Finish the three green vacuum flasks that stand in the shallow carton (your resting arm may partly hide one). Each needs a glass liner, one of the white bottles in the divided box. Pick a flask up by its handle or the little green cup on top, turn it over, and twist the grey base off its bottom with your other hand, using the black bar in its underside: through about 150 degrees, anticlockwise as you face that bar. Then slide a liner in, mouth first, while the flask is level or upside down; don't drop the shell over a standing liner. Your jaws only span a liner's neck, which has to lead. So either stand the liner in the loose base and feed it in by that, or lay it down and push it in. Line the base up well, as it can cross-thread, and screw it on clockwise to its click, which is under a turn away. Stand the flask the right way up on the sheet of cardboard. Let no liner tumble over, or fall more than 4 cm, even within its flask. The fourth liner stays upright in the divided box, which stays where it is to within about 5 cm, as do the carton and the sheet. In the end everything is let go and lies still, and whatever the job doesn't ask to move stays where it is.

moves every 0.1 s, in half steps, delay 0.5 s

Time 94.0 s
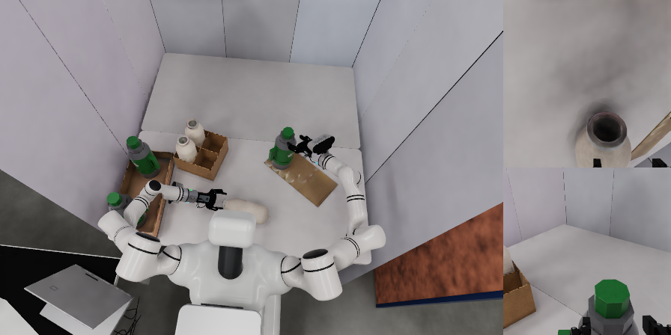C563 R554769423453547574585501553062e594732308 L477816370579560510525454585063e398743317

hold
hold
hold
hold
L489496507503498508500
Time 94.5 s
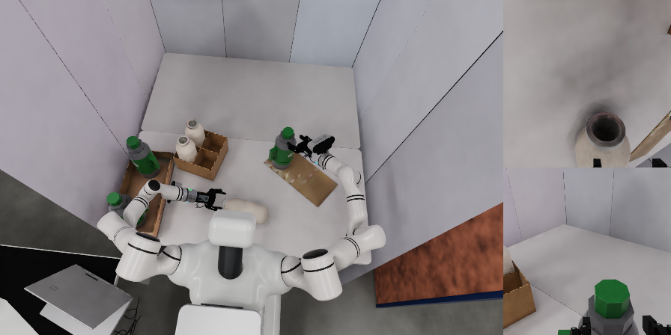C563 R554769423453547574585501553062e594732308 L477816370579561510525454585063e397743316

L477494512504498516500
L458488522505496528500
L446486527508494537500
L445478536512498539500
L443480536510498539500
L444478538510498541500
L445478536510498541500
L447476535510498541482e510460541
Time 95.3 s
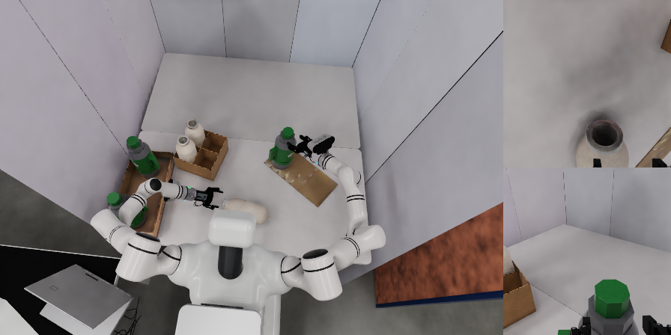C563 R554769423453547574585501553062e594732308 L472815372569571513527458587063e393738318

L447478533508498541482e518468542
L449478533508498539488
L449478533508498539500
L449476531508496539500
L453474531508496539500
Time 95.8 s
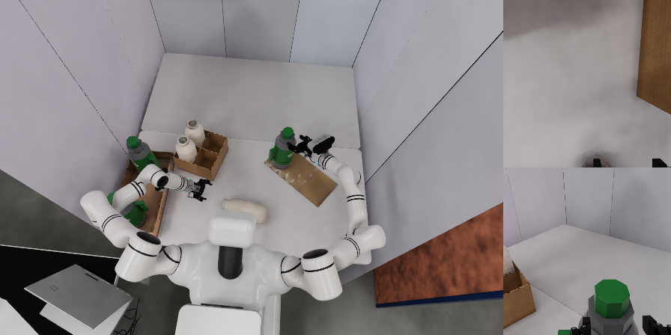C563 R554769423453547574585501553062e594732308 L459811380543588520535464586063e388724326

L453476529506498540500
L453476531506496540500
L453476531506494538500
L457476528506496538500
L455476529506496540500
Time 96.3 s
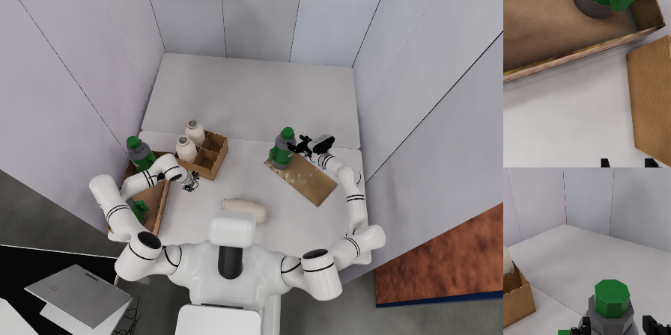C563 R554769423453547574585501553062e594732308 L445806387508596526542473587046e395717337

L455476529506496540500
L457478530508494537500
L461480528506494536500
L478486518502498522500
L483488516504498518500e530514501
